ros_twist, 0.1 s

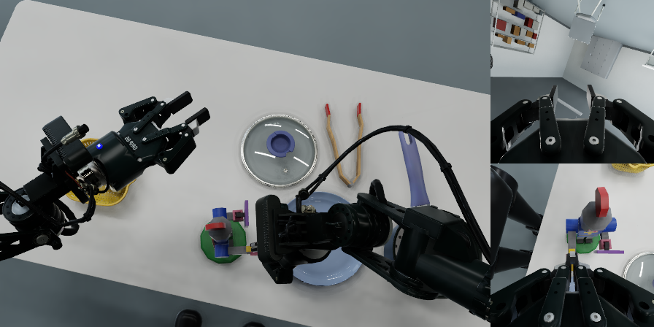R 293 -35 179, -9 45 -89, 97 22 2, 5. L 457 99 350, 76 -64 -9, 59 74 -34, 45. Camera 205 -28 992, 27 5 -96, 19 -98 0

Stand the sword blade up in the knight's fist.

right_twist: {linear: {x: 0.002, y: 0.005, z: -0.022}, angular: {x: 0.00, y: 0.00, z: 0.00}}
right_gripper: {position: 0.000}
left_twist: {linear: {x: 0.000, y: 0.000, z: 0.000}, angular: {x: 0.00, y: 0.00, z: 0.00}}
left_gripper: {position: 0.047}
